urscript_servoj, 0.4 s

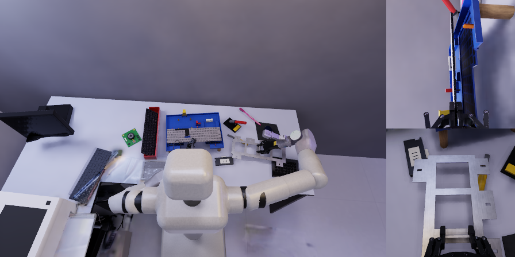R joints 73 73 -107 -60 49 -23 68, 379 -435 73, 14 63 -76, 97 -23 0, 38. L joints -9 32 60 -106 58 31 3, 427 -24 104, 86 -50 -11, -13 0 -99, 4. Camera -182 1 1288, 51 -1 -86, -3 -100 0
servoj([1.2786, 1.2723, -1.8637, -1.0469, 0.8602, -0.3950, 1.1858]) # right
rq_move(117) # right
servoj([-0.1644, 0.5582, 1.0549, -1.8585, 1.0119, 0.5384, 0.0549]) # left
rq_move(240) # left

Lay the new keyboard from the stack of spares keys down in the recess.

rq_move(255) # right
servoj([-0.1491, 0.5398, 1.0696, -1.8542, 1.0311, 0.5678, 0.0633]) # left
rq_move(255) # left
